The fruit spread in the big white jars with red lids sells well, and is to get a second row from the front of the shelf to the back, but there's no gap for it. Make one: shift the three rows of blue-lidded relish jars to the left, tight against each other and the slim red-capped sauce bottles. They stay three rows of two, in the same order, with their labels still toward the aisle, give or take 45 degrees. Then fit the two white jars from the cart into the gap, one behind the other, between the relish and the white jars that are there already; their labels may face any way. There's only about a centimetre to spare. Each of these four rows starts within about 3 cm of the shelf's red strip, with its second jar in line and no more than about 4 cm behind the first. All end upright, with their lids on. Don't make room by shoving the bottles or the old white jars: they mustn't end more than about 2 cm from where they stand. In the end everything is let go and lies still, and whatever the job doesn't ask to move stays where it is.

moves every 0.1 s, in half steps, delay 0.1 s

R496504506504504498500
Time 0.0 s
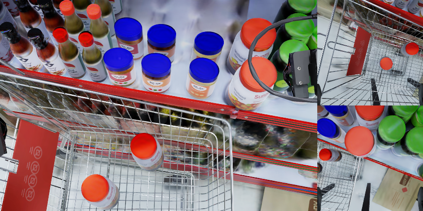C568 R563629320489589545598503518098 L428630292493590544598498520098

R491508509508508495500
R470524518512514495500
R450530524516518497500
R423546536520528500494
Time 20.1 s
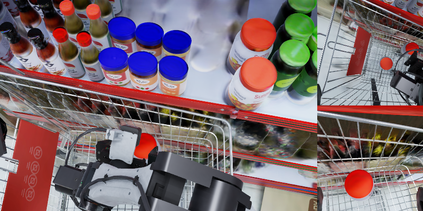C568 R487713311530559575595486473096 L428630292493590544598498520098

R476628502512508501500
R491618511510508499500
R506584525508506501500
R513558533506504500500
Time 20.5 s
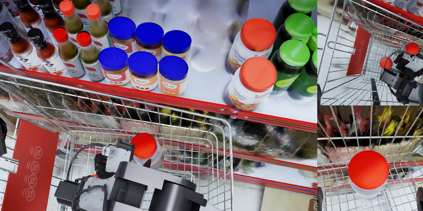C568 R483736310533557575594486470096 L428630292493590544598498520098

R513530533
R514520531
R517518519503500492500
R515516509501498490500
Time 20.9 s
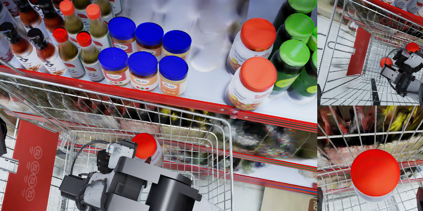C568 R483741315532557576594491467096 L428630292493590544598498520098

R516512505501498490500
R516508505501498492500
R516506505501500490500
R520506504501500490500
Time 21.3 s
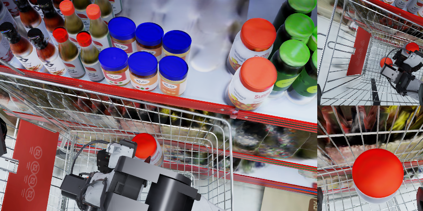C568 R482742315531557576594491468096 L428630292493590544598498520098

R518504503501500490500
R518504503501500490500
R520506504501500490500
R520506504501500490500
R520504504501500490500
R520504504501500488500
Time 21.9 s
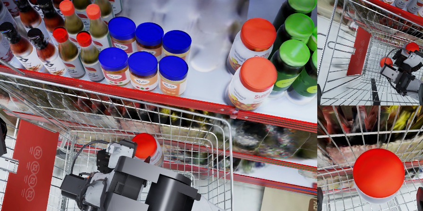C568 R482742315530557577595492468096 L428630292493590544598498520098

R522506504501500488500
R522504504501500488500
R520506502499500488500
R522506502499500488500
R520506502499500488500
R520506502499500488500
R522506502499500488500
R522506502499500488500
R520506502499500488500
R520506502499500488500
R520506502499500490500
R520506502499500490500
R522506502499500488500
R522506502499500488500
R522506502499500488500
R532514505501500486500
R541520509501502482500
R548538522501502482500
R553554536503502484500
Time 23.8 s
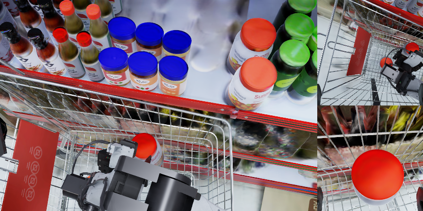C568 R483743316531556577594490469096 L428630292493590544598498520098

R547560542503500488500
R539556543501500490500
R523542534501498492500
R512528525500498494500
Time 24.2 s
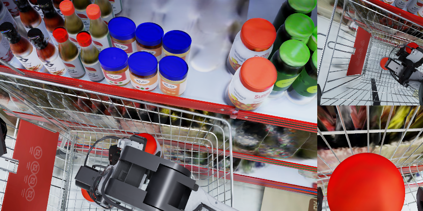C568 R490751321534555576593487467096 L428630292493590544598498520098

R505516516
R503510512
R507508509502498496460
R511508507500500494460
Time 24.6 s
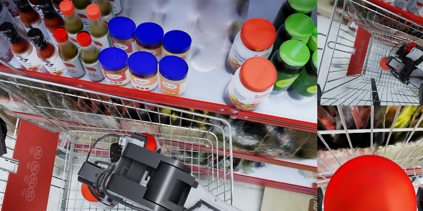C568 R489753324533555577594488468088 L428630292493590544598498520098

R514510503500500494476
R516508503501500492476
R516508503501500492476
R507472515509500493490
R498434524517500493490
R500398528521500492490
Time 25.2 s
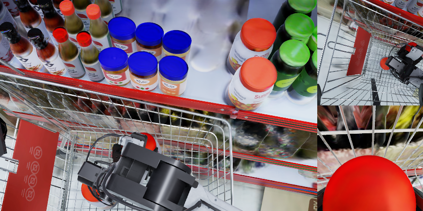C568 R489753324533554577594488468080 L428630292493590544598498520098

R499364532523502490490
R495346534525502490490
R481332541529502494490
R475344542530500498490
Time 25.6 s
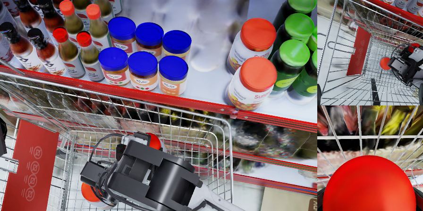C568 R492748323535555576594484468080 L428630292493590544598498520098

R479364538530500496490
R489386533529500494490
R495402532527502490490
R498406530527502490490
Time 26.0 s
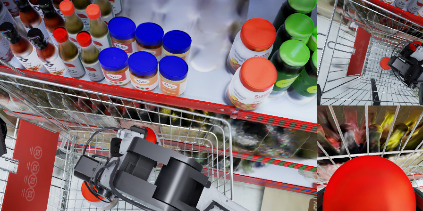C568 R490741324533555577594488468080 L428630292493590544598498520098

R491406533527502492490
R487404535529502494490
R487404535529502494490
R485404535528500496490
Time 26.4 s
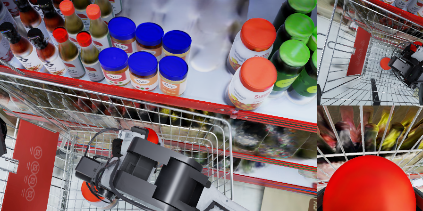C568 R491741323534555576594485468080 L428630292493590544598498520098

R485404535528500496490
R485404537530500496490
R485404537530502496490
R483404537530502496490
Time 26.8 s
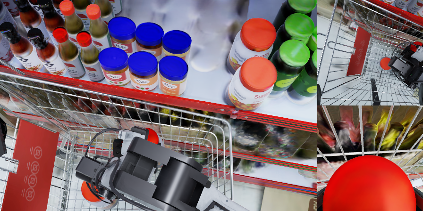C568 R491741323534555576594485469080 L428630292493590544598498520098

R483404537530502496490
R485396531528500496490
R488388525528500496490
R489362517526500498490
R487342513524498500490
R485312507522498504490
R482296499520496506490
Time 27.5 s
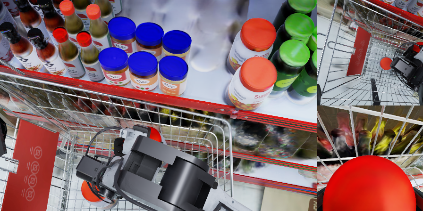C568 R493734322534555576594484469080 L428630292493590544598498520098

R491288491518496505490
R501288486516496505490
R527296484514496503490
R550302482514494501490
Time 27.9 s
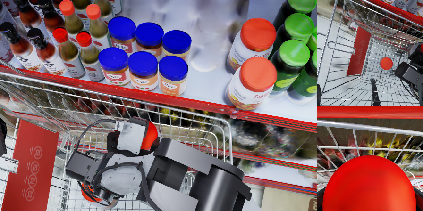C568 R491711319528558576595491472080 L428630292493590544598498520098

R574308482514494499490
R586312483514492499490
R589316485516492501490
R591318487516492505490
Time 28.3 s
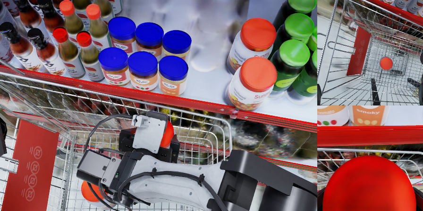C568 R501690313524561575597493475080 L428630292493590544598498520098

R589326491516492505490
R591334495516492503490
R587360519518494501490
R583386537516496497490
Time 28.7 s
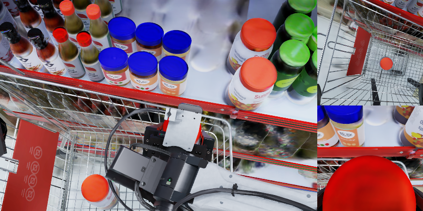C568 R513669308516563576598499481080 L428630292493590544598498520098

R566418551516498495490
R546436556516498497490
R522444550520498502490
R504440544521498508490
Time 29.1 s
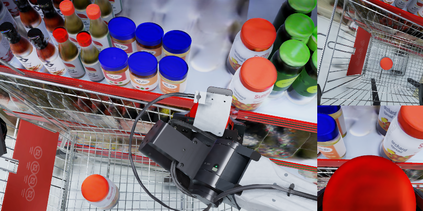C568 R525665313519565574598492482080 L428630292493590544598498520098

R495432538525500512490
R491428535527500516490
R493428532529502516490
R494428530529504516490
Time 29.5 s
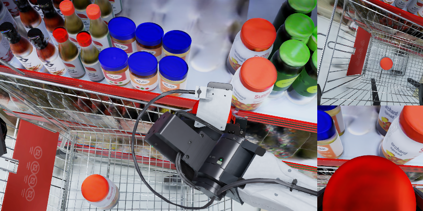C568 R526666315518566573598490485080 L428630292493590544598498520098

R496428528529506516490
R496430528529506514490
R496430528529506514490
R496430528529506514490
R496430528529508516490
